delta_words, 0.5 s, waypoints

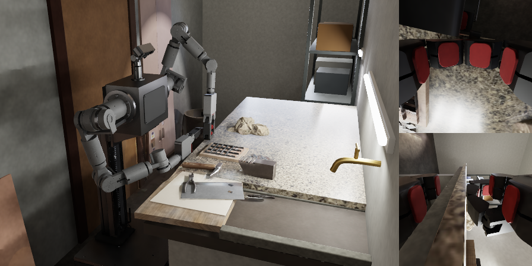R 5 799 2074, 41 0 91, 1 -100 0, 106. L 53 814 2070, -3 99 -15, 25 16 96, 0. Camera 798, 0 34 94, 100 0 0

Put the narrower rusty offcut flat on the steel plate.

R right 11 up 1 away 28 tipaway 0 close 1 L away 1 tipaway 0
